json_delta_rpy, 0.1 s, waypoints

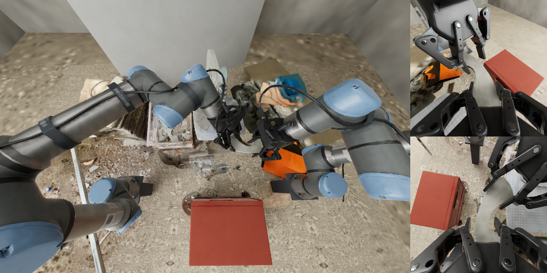R 140 -121 674, -6 34 -94, 99 17 0, 54. L 161 -57 670, -45 -53 -72, -78 62 3, 49. Camera -4 80 1154, 39 -2 -92, -2 -100 1

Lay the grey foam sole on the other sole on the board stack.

{"right": {"position": {"x": 2.7, "y": -34.6, "z": 31.0}, "rotation": {"roll": -0.1, "pitch": 0.2, "yaw": 0.8}}, "left": {"position": {"x": 0.9, "y": 38.9, "z": 4.8}, "rotation": {"roll": 0.1, "pitch": -0.1, "yaw": 0.0}, "grip": 0.11}}
